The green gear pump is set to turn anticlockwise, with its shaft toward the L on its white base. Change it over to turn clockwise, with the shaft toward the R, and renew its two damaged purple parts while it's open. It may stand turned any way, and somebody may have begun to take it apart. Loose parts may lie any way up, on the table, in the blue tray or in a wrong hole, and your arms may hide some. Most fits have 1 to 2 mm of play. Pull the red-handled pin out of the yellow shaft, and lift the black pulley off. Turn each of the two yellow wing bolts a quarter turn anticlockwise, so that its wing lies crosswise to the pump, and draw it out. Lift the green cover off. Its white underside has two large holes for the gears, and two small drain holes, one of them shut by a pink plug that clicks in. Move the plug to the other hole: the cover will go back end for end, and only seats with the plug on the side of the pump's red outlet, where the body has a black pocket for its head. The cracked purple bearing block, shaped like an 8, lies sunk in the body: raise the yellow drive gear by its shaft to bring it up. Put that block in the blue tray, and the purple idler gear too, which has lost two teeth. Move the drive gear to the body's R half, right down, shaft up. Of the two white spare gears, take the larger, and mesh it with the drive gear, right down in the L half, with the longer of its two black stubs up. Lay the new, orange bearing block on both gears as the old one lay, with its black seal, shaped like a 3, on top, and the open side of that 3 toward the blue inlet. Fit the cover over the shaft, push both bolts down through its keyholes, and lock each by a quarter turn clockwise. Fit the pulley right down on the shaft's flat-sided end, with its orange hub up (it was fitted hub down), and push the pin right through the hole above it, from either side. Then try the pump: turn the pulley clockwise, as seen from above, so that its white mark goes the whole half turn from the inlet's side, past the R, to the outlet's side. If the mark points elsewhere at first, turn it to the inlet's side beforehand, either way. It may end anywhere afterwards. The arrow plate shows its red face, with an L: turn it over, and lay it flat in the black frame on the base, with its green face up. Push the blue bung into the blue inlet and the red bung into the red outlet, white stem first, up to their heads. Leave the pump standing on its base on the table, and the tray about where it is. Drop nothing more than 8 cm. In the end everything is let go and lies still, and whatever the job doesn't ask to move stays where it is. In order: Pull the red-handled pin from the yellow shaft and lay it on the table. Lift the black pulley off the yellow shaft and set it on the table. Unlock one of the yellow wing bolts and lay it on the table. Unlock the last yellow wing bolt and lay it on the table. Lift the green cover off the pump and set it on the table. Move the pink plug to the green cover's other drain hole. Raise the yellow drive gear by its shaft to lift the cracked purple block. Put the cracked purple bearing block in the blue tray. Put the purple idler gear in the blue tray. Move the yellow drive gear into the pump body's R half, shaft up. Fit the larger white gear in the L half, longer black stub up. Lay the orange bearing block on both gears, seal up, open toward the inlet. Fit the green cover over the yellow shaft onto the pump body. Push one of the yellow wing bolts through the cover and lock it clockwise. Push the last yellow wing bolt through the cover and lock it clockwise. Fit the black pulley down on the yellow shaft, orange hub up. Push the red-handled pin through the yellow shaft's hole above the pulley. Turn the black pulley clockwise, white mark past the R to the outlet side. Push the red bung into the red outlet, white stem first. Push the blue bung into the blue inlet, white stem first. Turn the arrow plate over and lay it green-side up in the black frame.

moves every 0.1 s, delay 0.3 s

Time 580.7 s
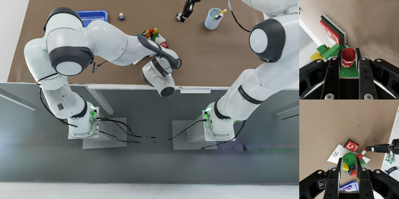C572 R548704431467591473485467407029e604612338 L514743399488551585449570451025e440622337

L503499502
L503499502
L503499502
L503499502
L502499501
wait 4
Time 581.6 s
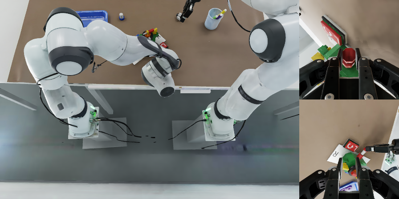C572 R548704431467591473485467407029e604612338 L515743399489550586447570452025e440622337

L500500500
L499500501
L498500502
L497500502
L497500503
L496499503
L497499503
L497499502
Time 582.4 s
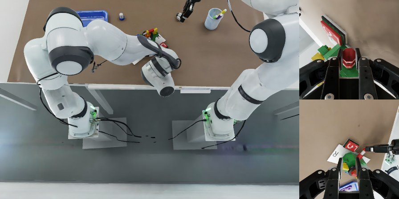C572 R548704431467591473485467407029e604612338 L514743400489550586447570452025e440622337

L498499501
L498499501
hold
hold
